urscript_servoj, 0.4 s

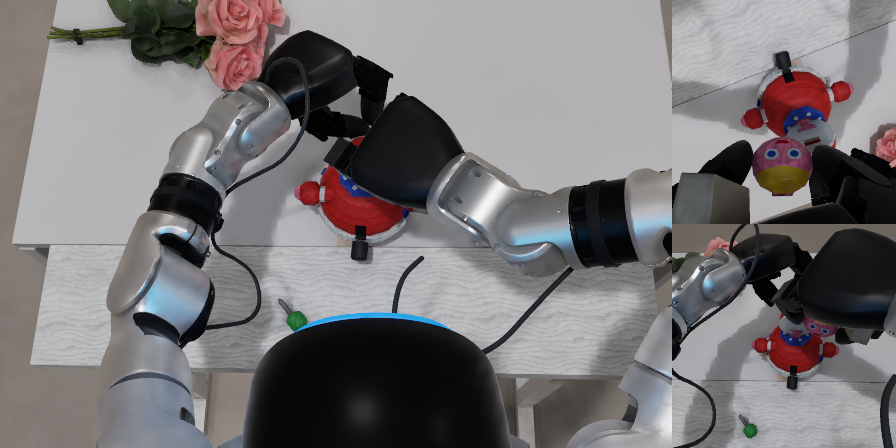R joints -112 -49 113 -31 3 38 -17, 288 -10 183, 24 8 -97, 36 92 16, 43, tips -11 51 128, -16 102 125, -48 36 55. L joints -65 22 -34 55 27 -30 -5, 381 9 133, -19 -52 -83, 63 -71 30, 0, tips 14 82 119, 14 86 124, 51 47 52. Camera -1 2 845, 35 5 -93, -1 -100 -6
servoj([-1.9621, -0.8548, 1.9693, -0.5460, 0.0525, 0.6578, -0.3008]) # right
rq_move(141) # right
set_thumb([-0.011, 0.051, 0.128]) # right
set_index([-0.016, 0.102, 0.125]) # right
set_middle([-0.048, 0.036, 0.055]) # right
servoj([-1.1411, 0.3864, -0.6012, 0.9576, 0.4644, -0.5321, -0.0874]) # left
rq_move(255) # left
set_thumb([0.014, 0.082, 0.119]) # left
set_index([0.014, 0.086, 0.124]) # left
set_middle([0.051, 0.047, 0.052]) # left

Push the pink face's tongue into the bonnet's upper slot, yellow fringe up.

servoj([-1.9943, -0.7015, 2.0461, -0.4379, -0.0707, 0.5153, -0.2676]) # right
rq_move(255) # right
set_index([-0.016, 0.103, 0.125]) # right
set_thumb([0.014, 0.082, 0.120]) # left
set_index([0.015, 0.087, 0.124]) # left
